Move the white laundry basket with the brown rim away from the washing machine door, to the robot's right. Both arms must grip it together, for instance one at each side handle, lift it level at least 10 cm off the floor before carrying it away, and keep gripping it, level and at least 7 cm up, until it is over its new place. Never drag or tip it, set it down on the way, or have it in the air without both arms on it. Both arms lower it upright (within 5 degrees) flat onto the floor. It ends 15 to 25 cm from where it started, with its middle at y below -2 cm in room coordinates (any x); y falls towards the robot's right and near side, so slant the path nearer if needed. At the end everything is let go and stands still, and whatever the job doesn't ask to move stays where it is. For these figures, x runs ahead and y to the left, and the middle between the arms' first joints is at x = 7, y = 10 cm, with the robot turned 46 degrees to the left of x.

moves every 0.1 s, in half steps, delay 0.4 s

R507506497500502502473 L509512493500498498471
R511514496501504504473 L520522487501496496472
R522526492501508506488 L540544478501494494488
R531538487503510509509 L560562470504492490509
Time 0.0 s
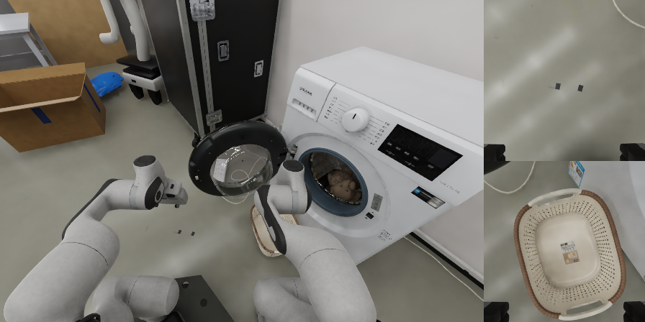C547 R548691357501600501600499501078e546614238 L423691357500600499600500496079e421613241

R527536486503508509500 L553554473503492492500
R527540482502510511500 L558554469504490490500
R527540482502510511500 L562552468504488490500
R525536482502508511500 L560546472506488491500
R527540482504508513500 L568550471506488491500
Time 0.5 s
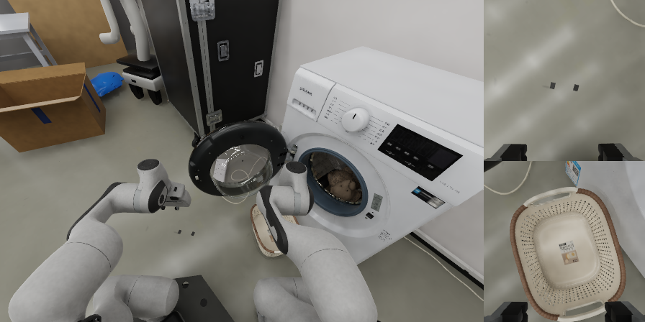C547 R550693356500600502600500498050e546614238 L427696356501600499600499497049e420613241

R530542481504508513500 L574552470506488489500
R525538482504508513500 L566546473504490489500
R526540480504508513500 L571548476504490490500
R528542480504508513500 L576548481504488489500
R523540482504508513500 L572546484502488490500
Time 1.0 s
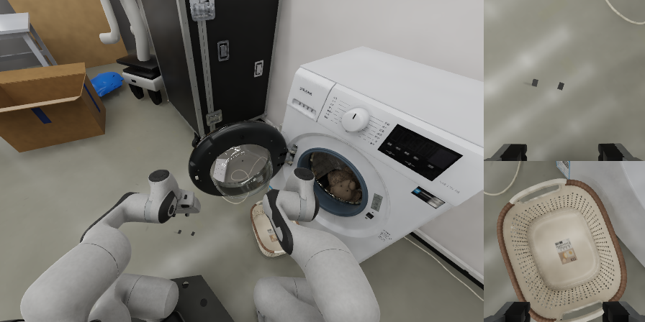C547 R556699354496600502600504492049e546614238 L438705353506600500600494501049e419613241

R525542482504508513500 L577550487500488490500
R527542482504508513500 L583554492499488492500
R525540484504508511500 L580552497497488491500
R527542484502508513500 L585554500497490491500
R527544484502508513500 L591552503495488491500
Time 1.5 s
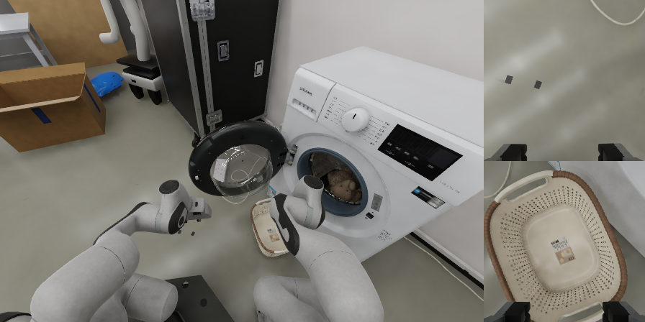C547 R561705352491600504599510486049e546614238 L451711349511599505599488506049e418613242

R527544486502508513500 L589550503495488491500
R529546487502508513500 L594546508495488491500
R529548487502508513500 L600544511495490491500
R529548487502508513500 L601542513495490491500
R529548487500510510500 L605542516495490491500
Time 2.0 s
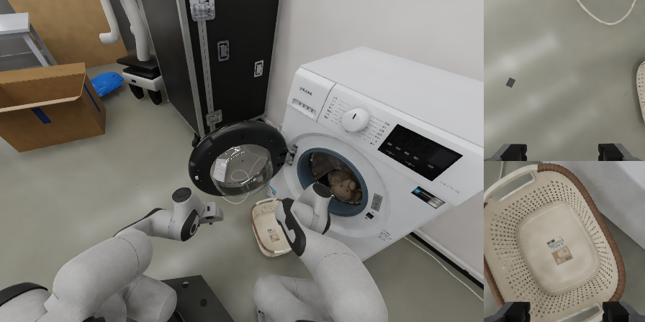C547 R566710349486599507597515481049e547614238 L465718349516598508598483510049e418610250

R529546487500510510500 L606542518495488491500
R529546487500508510500 L608542521495488491500
R520538489501506508500 L582536516495490493500
R520538489501506508500 L582534518495490493500
R522538490502506511500 L586532519495490491500
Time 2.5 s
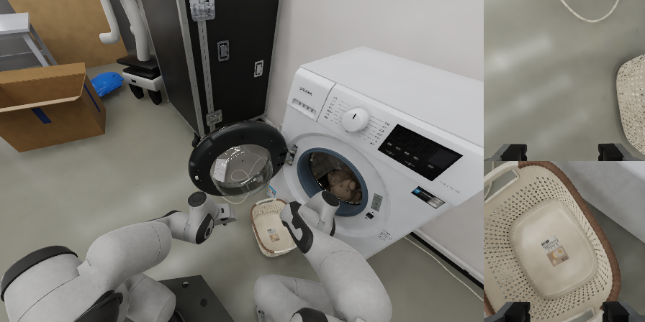C547 R571716347481598509595520475049e548613241 L481722350520597510597478514049e423607263

R525542486502506511500 L598532521497488491500
R522538488501506508500 L584530516497490491500
R523538486501506508500 L588532519497492493500
R520538487501506508500 L585530523497492493500
R520538487501506508500 L585528525497492495500
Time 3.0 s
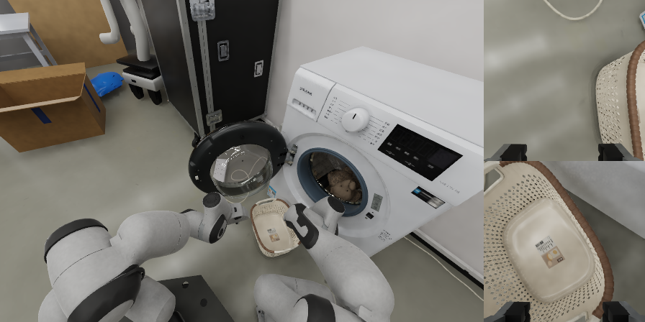C547 R574721346478597511592525471049e549611244 L496726353524596512595474518049e430606275

R516532489501504506500 L569526522497494495500
R514530490501504506500 L562526519496496497500
R512526492 L554524517498496498500
R510524491 L548522514
R510524491499502504500 L545520512
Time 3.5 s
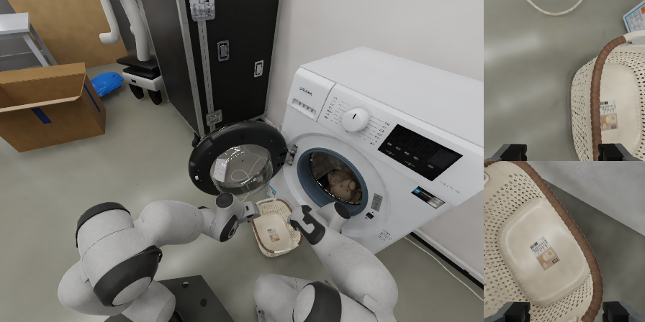C547 R578726344474596513590529467049e551610248 L510728356528595513593470522049e436608286

R507522493 L537520510498498498500
R505520495 L529520511
R505520495501502504500 L525520510
R505518495 L525520510500496500500
R505520495 L527518511
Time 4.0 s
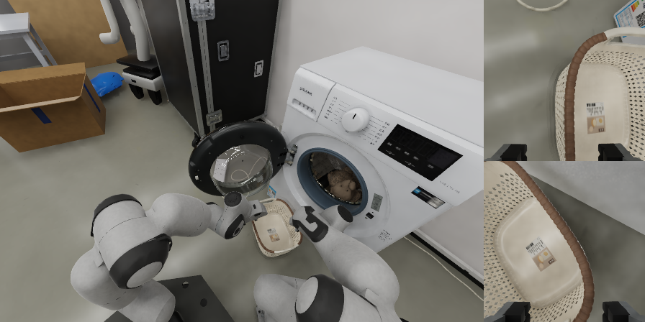C547 R580728343473595514589530465049e553609250 L518729358529595513592469523049e439609292

R505518495 L527518511
R503518496 L521518508
R501516496 L515518507
R500516498 L511518506
R498514498 L509518506
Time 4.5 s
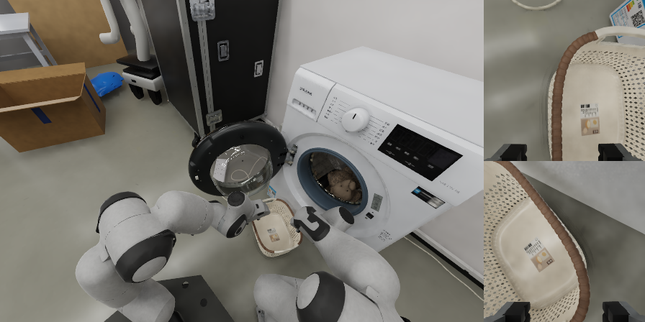C547 R581729343472595515588531464049e553609251 L522729359529595514592468524049e441610295

R498514498 L509516506
R498512498 L507516505
R498510498 L506512503
R498506500 L504506503
hold
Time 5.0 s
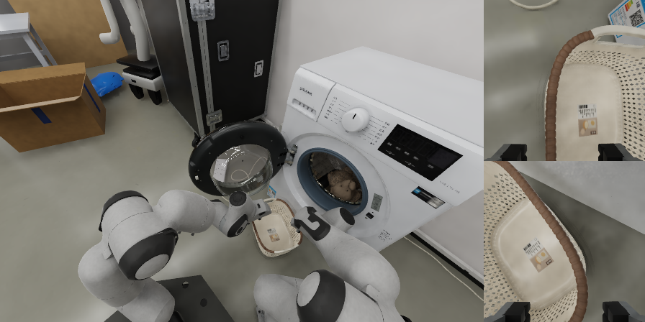C547 R582729342472595515588532464049e553609252 L523730359529595514592468525049e442611296

L500496500
L498494498
L498496498
L496496497
L496496497
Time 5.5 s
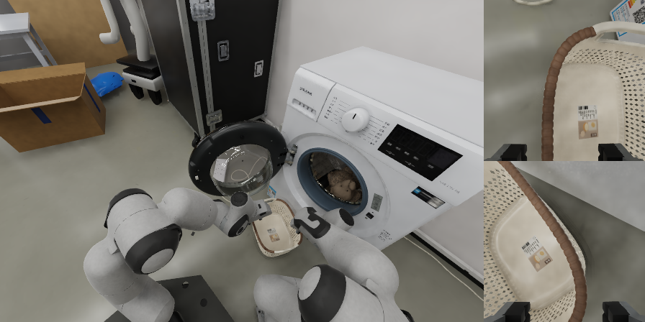C547 R581731342471595514588532465049e554608254 L524732360529595514591468525049e443612299

L496496497
L496496497
L496496497
L496496497
R500516500 L496514497
R500530500 L496530497
R500542498 L496540497
R501540496 L498540498
R503540496 L500544498
R504536499 L502542500
R504534499 L502540500
R504532499 L502538500
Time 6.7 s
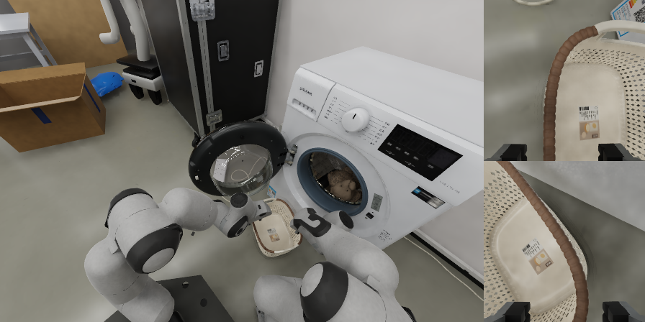C547 R581734342471594517587533465049e556608256 L524733360529595514592468525049e444612299

R504530499 L502536500
R504524499 L504532501
R504522501496498499494 L504530501498500498493
R504520501496498499494 L504530503498500498493
R504516501496498499475 L504526503498500498474
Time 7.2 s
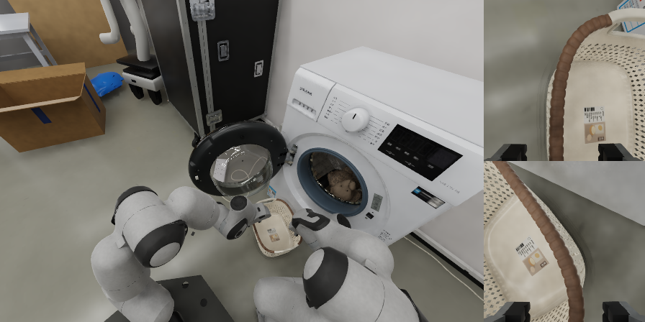C547 R581739342471594516587533464049e558607262 L523738359529595514592468525049e446614302

R506512501496498497481 L502522502498500498482
R506508503496498497489 L502518502498500498489
R500500500500500500507 L500500500500500500506
hold
hold
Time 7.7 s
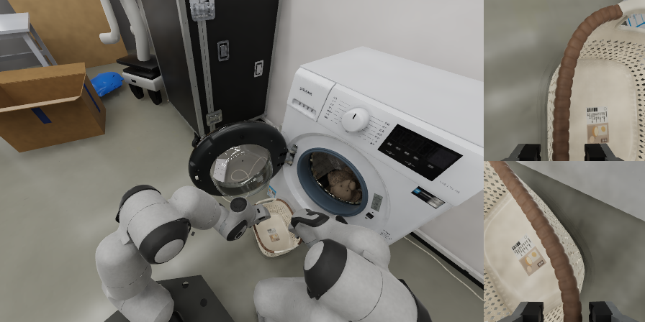C547 R581742342471594516587533464022e560607266 L523741359529595514591468525021e447615304

hold
R500502500498500500507 L500506502500500500509
R500506502498498500508 L501510506498500500509
R500506502496498499505 L501512506498500498506
R500506502 L503514507
R502506502 L503514507
R502506502 L503514507
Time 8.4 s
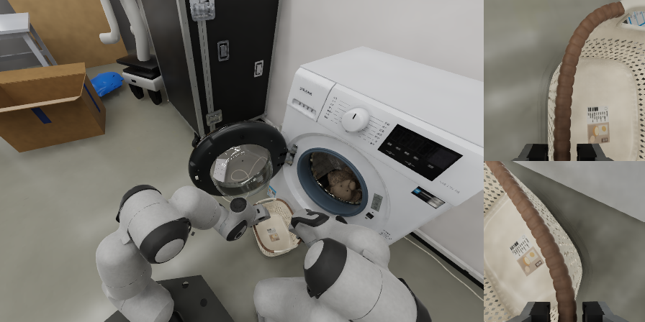C547 R581742342471594516587533464024e560607266 L523741359529595514591468525022e447615304

R502506502 L503514507
R504506503 L503514507
R504504503 L503514505
R505502505498500500484 L503510505498502500485
R504500503500500500484 L506506503500502500485
L504500503500502500495
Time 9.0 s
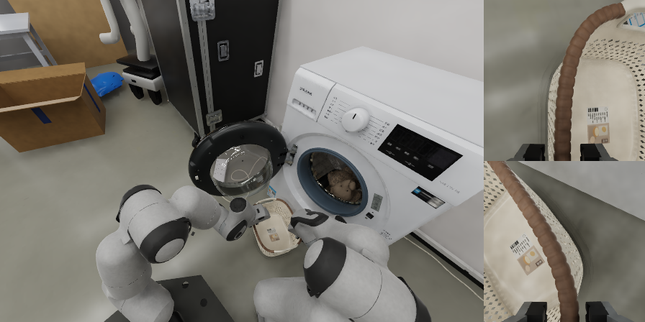C547 R581742341471594515588533465026e560607267 L523741360529595514591468526024e447615305

R500500500 L500500500
hold
hold
hold
R500482500500500500488 L500482500500500500488
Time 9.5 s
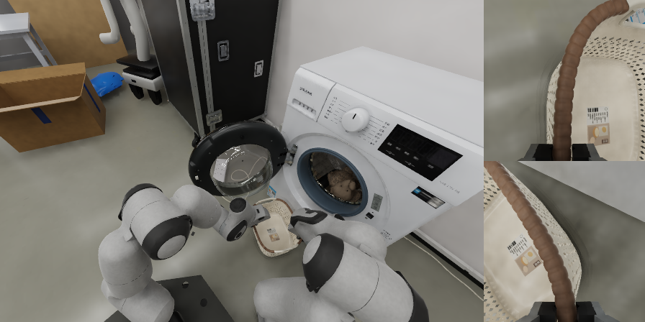C547 R581743342471595514588532465013e560607269 L524743360530594514591467526013e447616306

R500464500500500500488 L500464500500500500488
R499424496500500500488 L498424498500500500488
R495388493 L495386495
R490356488 L489352492
R484338485508502501490 L486330487
R483354481508502499490 L485344483
R484376477506500499490 L483368481
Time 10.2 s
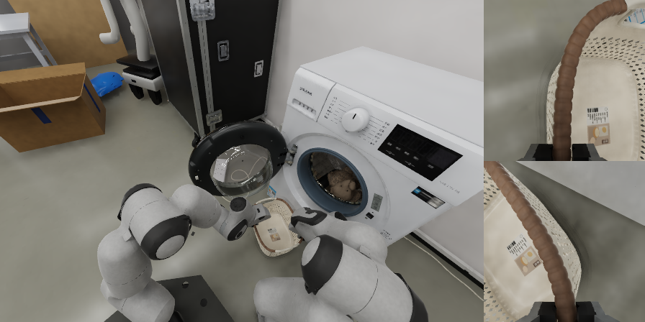C547 R582740343472595512588530464013e558607266 L525741360531594513591467526013e446615305

R486420477 L485414481
R489456480 L489450482
R491480480 L491476484
R493490483495500495490 L493488485
R493492483495500495490 L493488485
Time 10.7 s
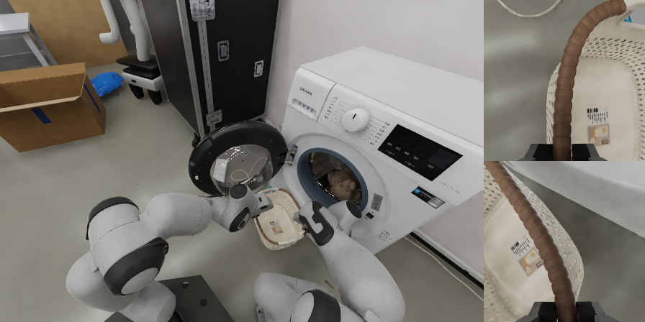C547 R582717343469594515587534465013e549611244 L524717360531594514591467526013e438608289

R493492483495500493490 L493488485
R494492485497500493490 L494486487
R496490487 L496484489
R495494491 L495484493
R497500493 L495490495
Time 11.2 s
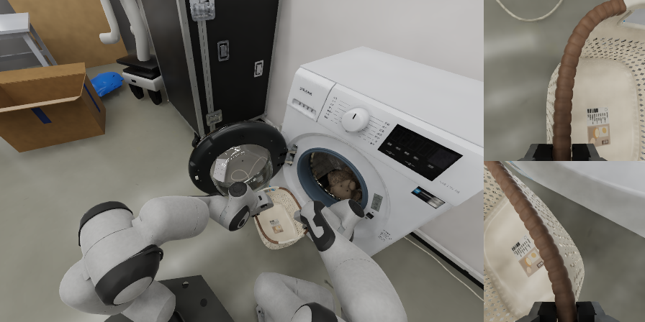C547 R581714342469594515587534465013e547613239 L524715360530594513591467526013e436607285

R496504497 L496494497
R498506500
R502506500
R504506503 L504500503
R504504503 L504500503
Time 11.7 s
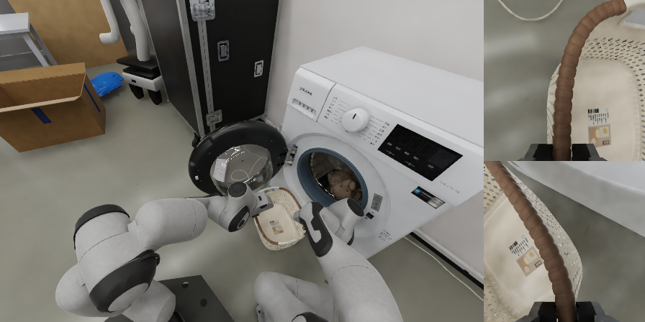C547 R580712341471595514588532465013e545615236 L523713358530594514591467525013e436607283

R504504503 L504500503
R504504503 L504500503
R504504503 L504500503
R504504503 L504500503
R504502503 L504500503
R504502503 L504500503
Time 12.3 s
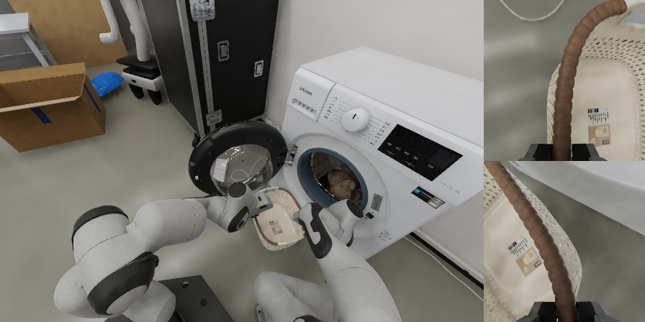C547 R580712340471595514588532465013e545615235 L522713358530594514591468525013e435607282

R510502488 L510500488
R517502470500500500490 L517502472
R531502447 L531502449
R543498426 L542502430502500500490
R536492433506498503490 L537502435
R536488429508498503490 L540500434
R537488427508498503490 L540500434506500503490
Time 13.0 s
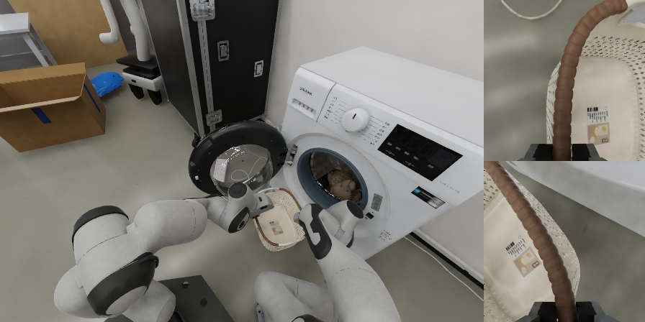C547 R581713339473595514588530464013e544616235 L524713356530594513591467525013e436607282

R539488427508498503490 L540502434508498503490
R545488425507498505490 L546502431508500503490
R549486425507498505490 L550502431508500503490
R551486430506500503490 L551502438506500503490
R558484431506500503490 L559502439
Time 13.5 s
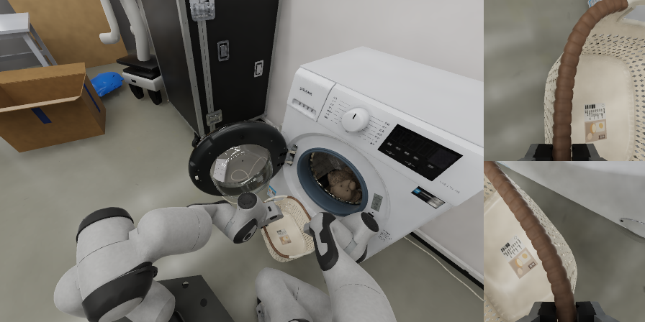C547 R591715327474596513588529463012e538618232 L533713344531594511591467525013e437607280

R564482432 L567506442
R556482443 L559510453
R556490447 L560522459
R555500451 L559530463
R548520457 L550550470
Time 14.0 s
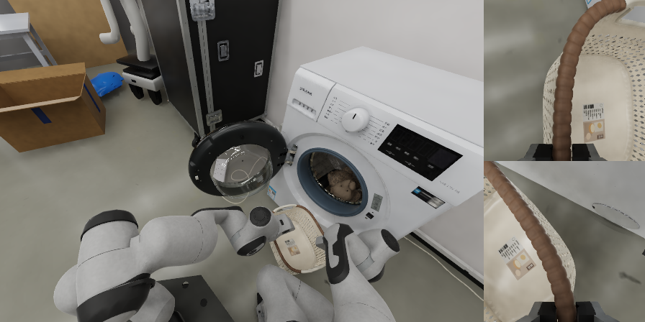C547 R600715314474595515588530464012e533620230 L543711330530594514591467525013e438607278

R541536464499498506490 L543566477
R528560478499498506490 L530590489
R518578487 L521610497
R511566494 L514598502
R507570495 L508602503
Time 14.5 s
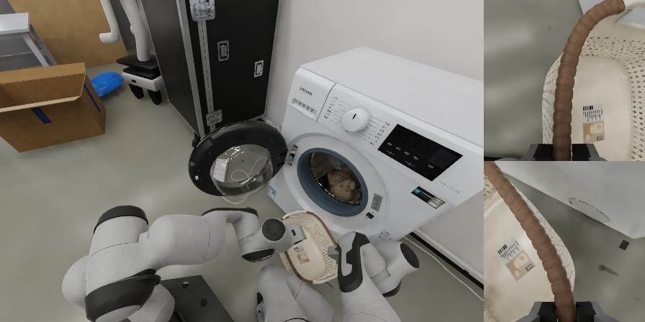C547 R609716305474595517588530464012e534619231 L552712322530594516591467524013e441608282

R507568497 L508596503
R505566497 L506590503
R505546497 L506570503
R505540497 L506564503
R504534499503498505490 L505558505
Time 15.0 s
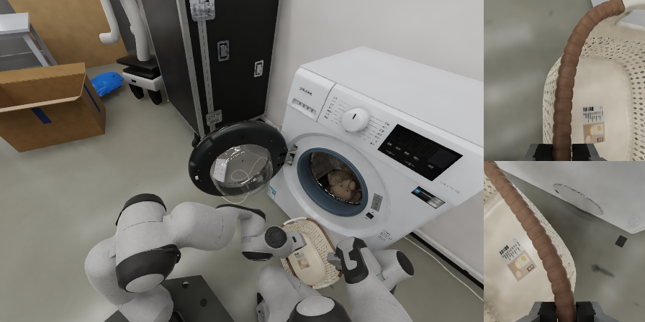C547 R612728303474595516588530463012e542614238 L554725320530594515591467524013e448612293

R504532499503498505490e540492525 L505556505
R502532498503498505490e538494525 L503554505
R502528498503498505490 L503550505
R503518496503498505490 L503542505
R503518496503496505490 L504540503
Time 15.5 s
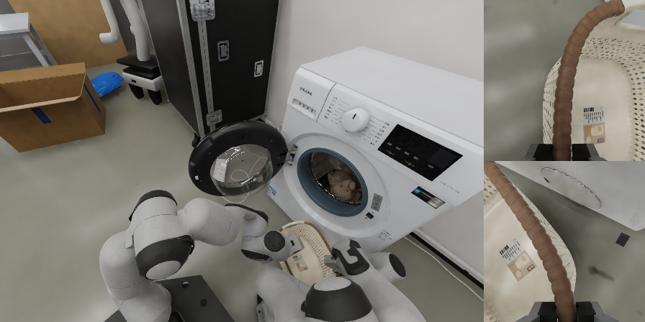C547 R612737303474596515588529463012e550611245 L554734320530594514591467525013e453615298

R502518498503496505490 L504540503
R500520498503496505490 L501542504
R500520498503498505490 L501544504
R501516496 L502540502
R501512496 L502534502
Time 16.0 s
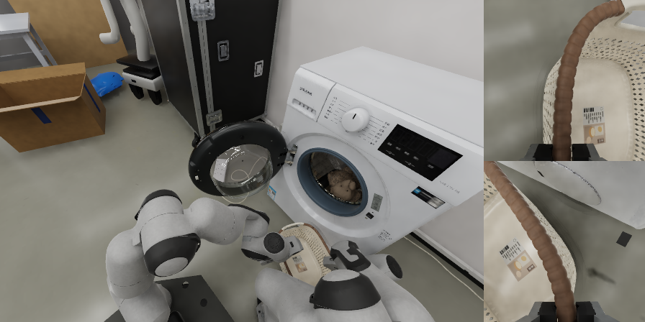C547 R612741303474595515588530462012e555610248 L555738320530594514591468525013e456617300

R501506496 L502530502
R501504496503498505490 L502526502
R500502498503498505490 L501526504
R500502498503498505490 L501526504
R501502496 L502524502
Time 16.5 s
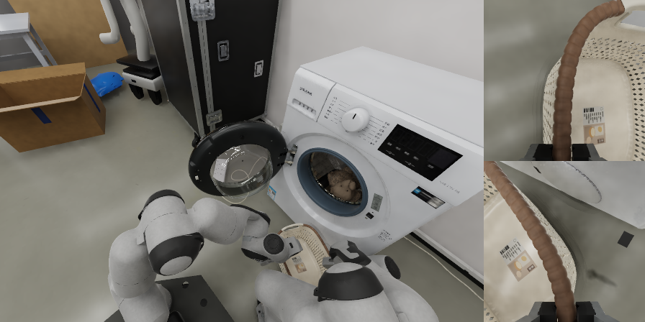C547 R612743303474595515588530463012e557610250 L555740320529594514591468525013e458618301

R503502496 L502522500
R501502496 L502518498
R501502496 L500514498
R499502496 L498508498
R497504495 L497506495
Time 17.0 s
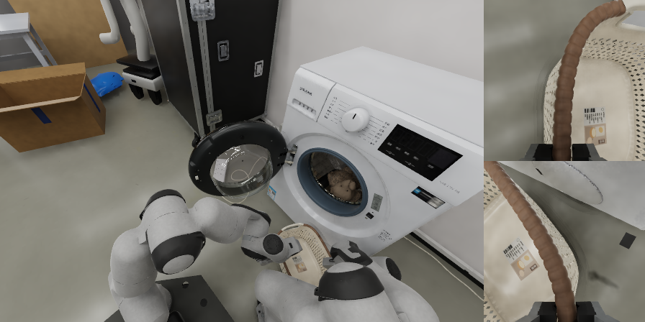C547 R612743303473595517588531463013e558610250 L555742321530594515591467525013e458619302

R497504495 L497506495
R497504495 L497506495
R497504495 L497506495
R497504495 L497506495
R497504495 L497506495
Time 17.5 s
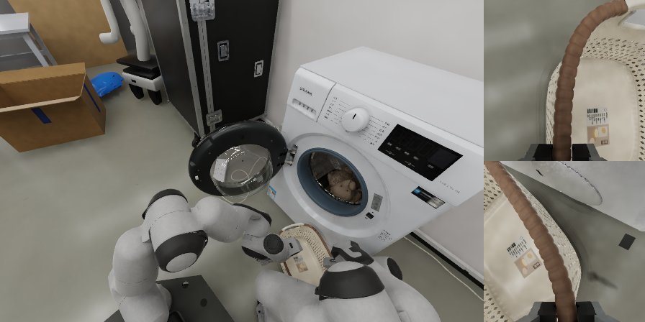C547 R613743303472595517588532464013e558610251 L555743321530594515591467525013e460620303

R497504495 L497506495
R497504495 L497506495
R497504495 L497506495
R497504495500500500524 L497506495500502500524
R497504495500500500524 L497506495500502500524
R497504495500500500523 L495506495500502500522
L497498493
R505494509 L499490494
R506492511 L499484496
R506492511505502497500 L498484498
R504492511 L496486499
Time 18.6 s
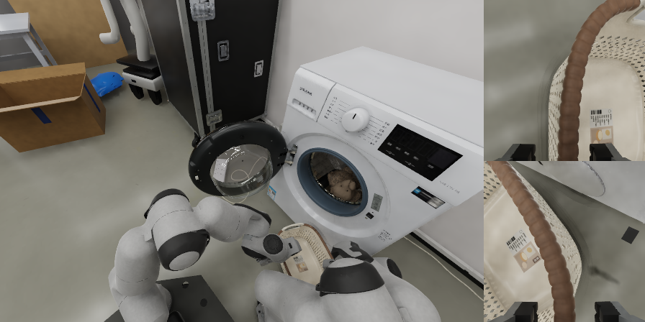C547 R612745301470594514588533465037e559609252 L555745321530595514591468525037e460621304

R502492511 L494488501
R500472510502502498515 L492468501502500500514
R498454510502502498515 L492450501502500502514
R499416504502502500507 L490416500502500502509
R499386496 L484390501
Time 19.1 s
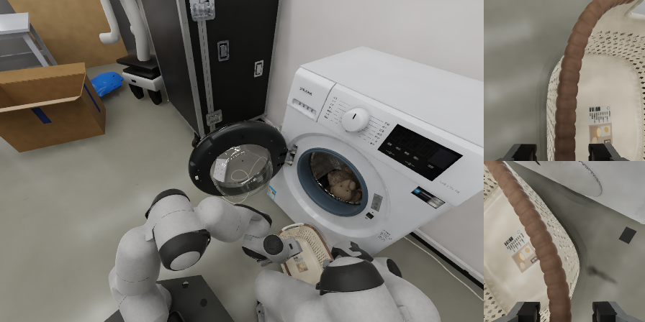C547 R612745301471595514588532464035e558609252 L556745321531594513591467524036e460621304

R501378492 L475390502
R502384488 L469398501501500506500
R500422488 L468438499501500508500
R498458486 L468472497499502508500
R496486485494502499500 L472500497497502508500
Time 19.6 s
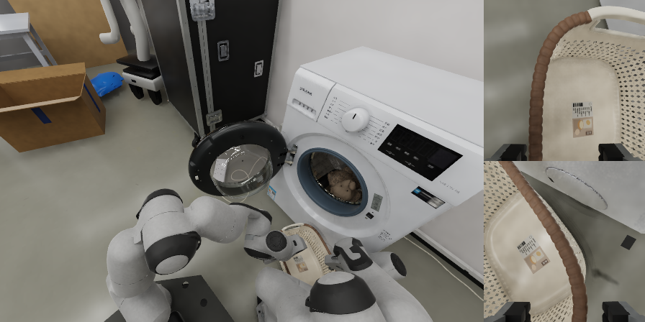C547 R612735304471594515588533465049e551611245 L559733321533593514590465524049e455617300

R497500483490502500500 L478512498495502505500
R499504482490502500500 L480514499495500505500
R499504482490502500500 L484510499495500505500
R498502486492500501500 L488506498
R500500490 L492502499
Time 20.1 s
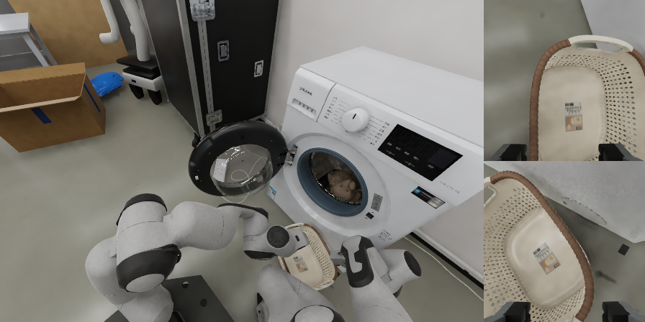C547 R613722305472594520588533466049e540616234 L557721321532593516591465523049e448612293

R501500494 L496500499
hold
hold
hold
hold
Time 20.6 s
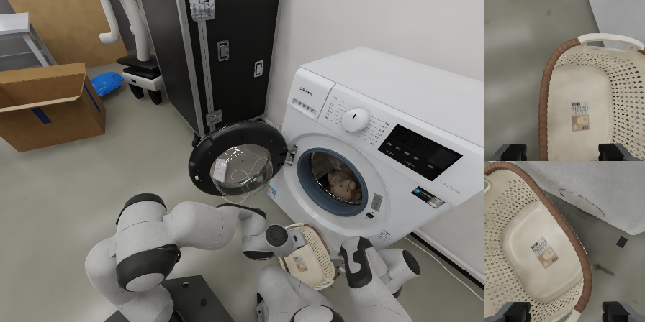C547 R612723303472595516588532464049e540616234 L555723321530594514591467524049e447612293

hold
hold
hold
hold
hold
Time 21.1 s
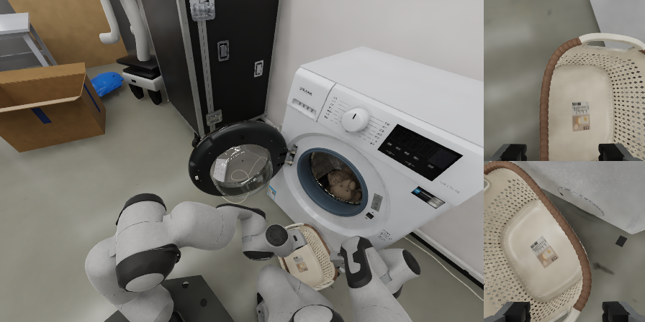C547 R612723303472595516588532464049e540616235 L555723321530594514591467524049e447612293

hold
hold
hold
hold
hold
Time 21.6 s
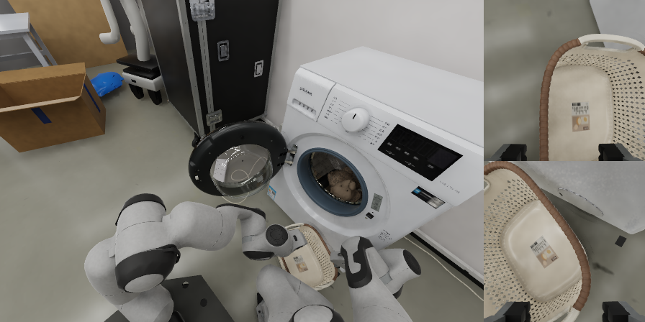C547 R612722303472595516588532464049e540616235 L555722321530594514591467524049e447612292

hold
hold
hold
hold
hold
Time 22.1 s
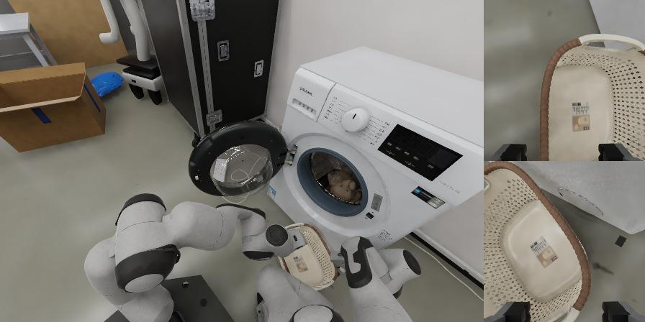C547 R612722303472595516588532464049e540616235 L555722321530594514591467524049e447612292

done
